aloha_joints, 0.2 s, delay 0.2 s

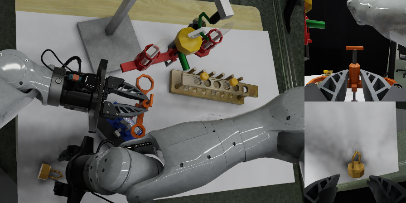R joints -33 -69 -25 -109 -96 -38 36, 202 87 72, 11 35 -93, -95 32 1, 48. L joints 43 -57 0 -66 -66 -38 -64, 312 -65 232, -24 -97 8, -97 24 0, 16. Camera 149 203 924, 22 -38 -90, -10 -93 37
[0.756, -0.996, 0.004, -1.158, -1.151, -0.663, -1.112, 0.20, -0.571, -1.204, -0.440, -1.908, -1.678, -0.671, 0.631, 0.61]

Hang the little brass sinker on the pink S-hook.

[0.756, -0.996, 0.004, -1.158, -1.151, -0.663, -1.112, 0.00, -0.578, -1.223, -0.447, -1.879, -1.689, -0.666, 0.624, 0.62]
